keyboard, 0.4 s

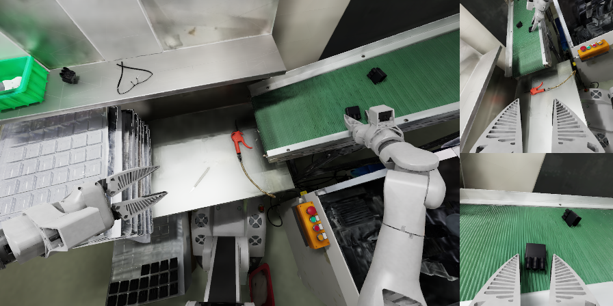R 488 568 382, 20 55 81, 93 -37 2, 60. L -193 427 92, 56 64 53, 21 50 -84, 63. Camera 890, -1 93 37, 100 2 0

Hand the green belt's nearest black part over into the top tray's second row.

R> d3 f8 w3 x8
